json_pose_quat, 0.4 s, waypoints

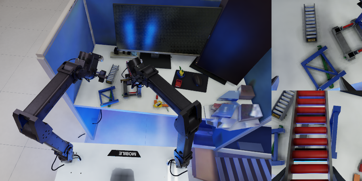R 391 -35 221, 56 17 -81, 25 -97 -3, 47. L 389 173 254, 59 -15 -79, -29 -95 -4, 68. Camera -171 -44 946, 56 0 -83, 4 -100 3
{"right": {"position": [0.391, -0.035, 0.221], "rotation": [0.053, -0.944, -0.116, -0.305], "gripper": 0.047}, "left": {"position": [0.389, 0.173, 0.254], "rotation": [0.032, 0.935, -0.147, 0.322], "gripper": 0.068}}

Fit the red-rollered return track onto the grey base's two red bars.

{"right": {"position": [0.364, -0.030, 0.101], "rotation": [0.024, -0.955, -0.062, -0.289], "gripper": 0.033}, "left": {"gripper": 0.067}}
